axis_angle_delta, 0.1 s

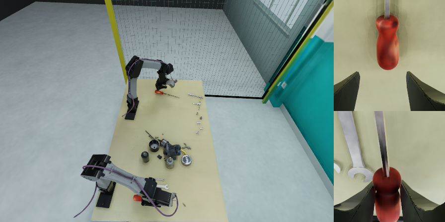R 247 -356 54, 1 3 -100, 0 -100 -3, 27. L 204 536 71, 4 2 -100, -21 -98 -2, 53. Camera 371 -534 1057, -6 63 -77, 100 10 1

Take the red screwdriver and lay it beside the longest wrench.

right position: -1.1 -0.5 -1.1; rotation: -0.54 0.84 0.02 2.3; gripper: 0.0
left position: -1.3 -0.2 -1.6; rotation: -0.47 0.88 -0.06 3.7; gripper: 5.2
